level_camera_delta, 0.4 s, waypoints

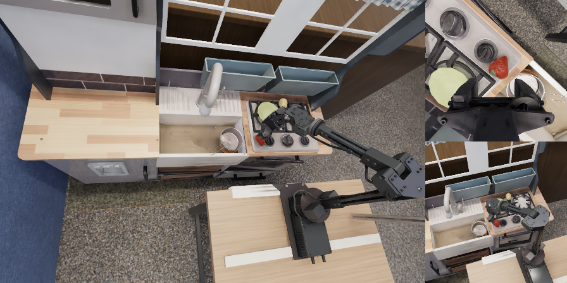R 352 620 291, 7 99 10, -69 12 -71, 56. Camera 700, 23 91 34, 97 -25 0

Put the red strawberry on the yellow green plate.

R503559496499498499500
